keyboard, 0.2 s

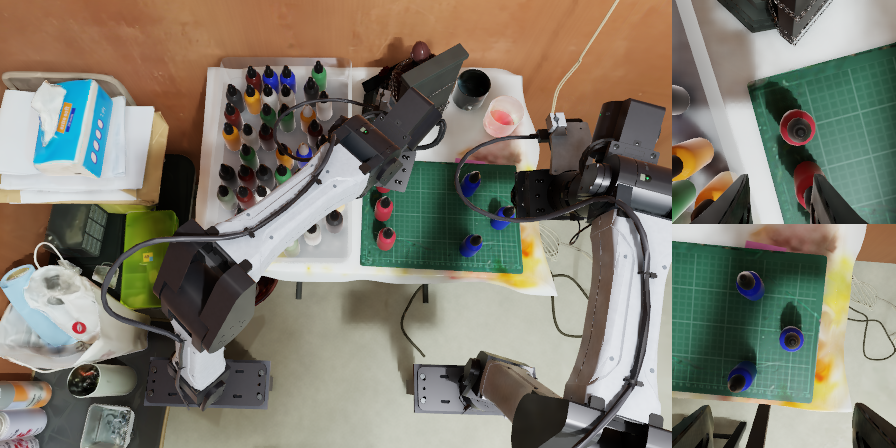R 297 677 265, -3 93 36, 100 1 6, 68. L 71 753 349, 11 91 39, 95 1 -30, 31. Camera 897, 0 95 31, 100 0 0

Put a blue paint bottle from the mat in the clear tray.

R> d2 f27 w4 k1 q3 x9 L> a27 r8 s6 q3 x1
